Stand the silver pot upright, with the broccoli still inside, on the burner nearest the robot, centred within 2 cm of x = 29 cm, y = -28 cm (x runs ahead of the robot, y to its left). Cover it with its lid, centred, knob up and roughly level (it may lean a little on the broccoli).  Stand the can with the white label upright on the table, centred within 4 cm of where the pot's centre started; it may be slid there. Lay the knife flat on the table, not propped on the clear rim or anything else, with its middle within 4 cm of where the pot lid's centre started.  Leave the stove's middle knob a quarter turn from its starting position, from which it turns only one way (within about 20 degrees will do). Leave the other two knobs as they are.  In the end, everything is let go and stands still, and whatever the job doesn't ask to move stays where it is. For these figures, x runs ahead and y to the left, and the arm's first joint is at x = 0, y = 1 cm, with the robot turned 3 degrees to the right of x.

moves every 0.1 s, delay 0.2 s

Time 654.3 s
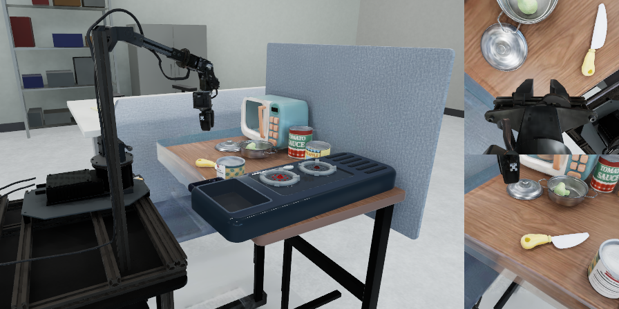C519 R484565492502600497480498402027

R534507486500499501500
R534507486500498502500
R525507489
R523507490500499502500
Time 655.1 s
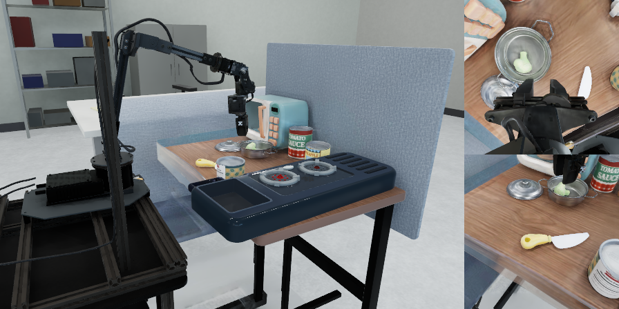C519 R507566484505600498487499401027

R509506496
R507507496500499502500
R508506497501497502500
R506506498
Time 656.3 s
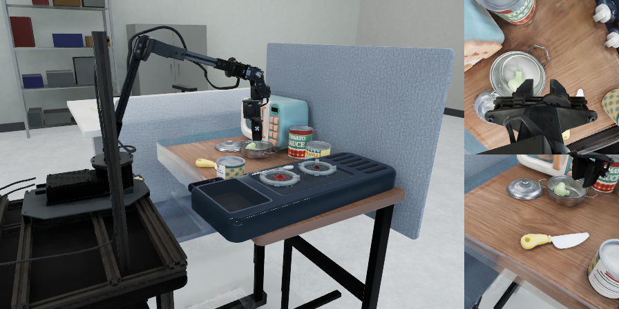C519 R517569480504600499496499400027

R502508500
R500506500
R499504500
R499504500
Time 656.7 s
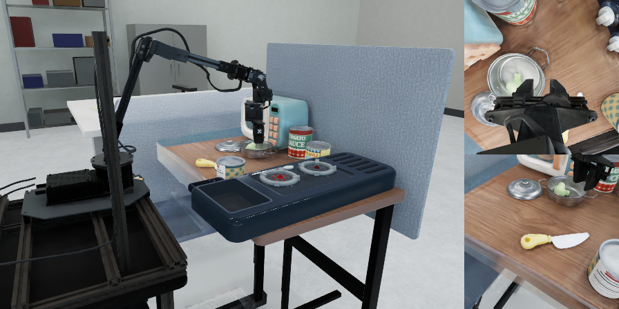C519 R518570480503600499498499400027

R499504500
R499503500
R499503500
hold
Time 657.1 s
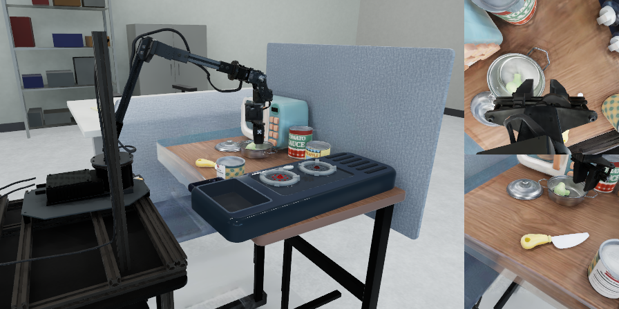C519 R518571480502600500498500400027

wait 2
R497512500
R495524501
R495524500
R496519501
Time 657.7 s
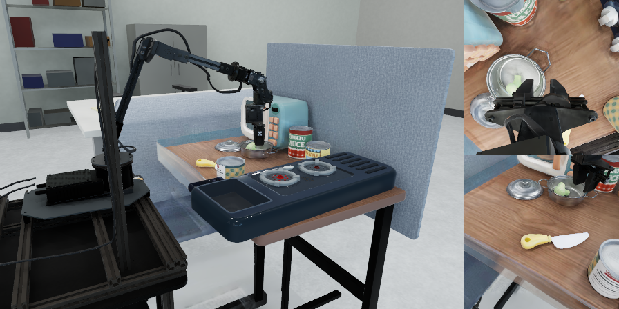C519 R518571480503600500498500400027

R498509501500500500474
R499503501500500500474
R499501501500500500487
R499501501500500500491
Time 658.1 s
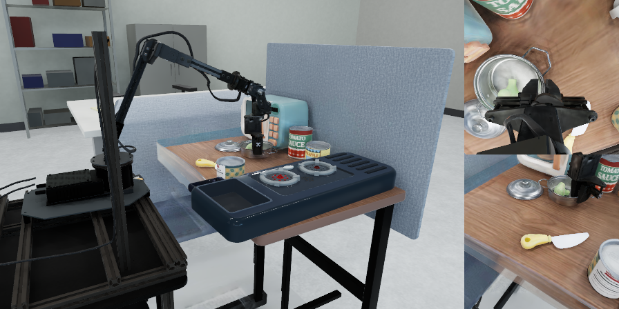C519 R517579480502600500498500400013

R499501501500500500491
R499501501500500500491
R499489501
R499477499
R499469498
R499465497
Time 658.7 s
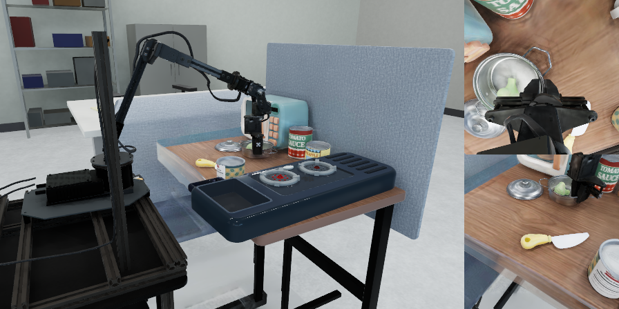C519 R516579480501600500498500400010

R501474499
R502486500
R502494500
R502494499
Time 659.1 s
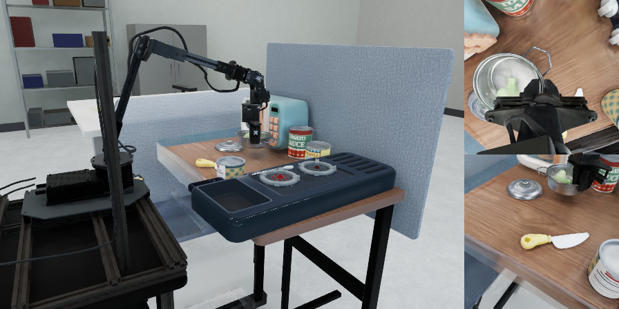C519 R515571479500600500499500400010

R502494499
R501495500
R501496500
R501498500
hold
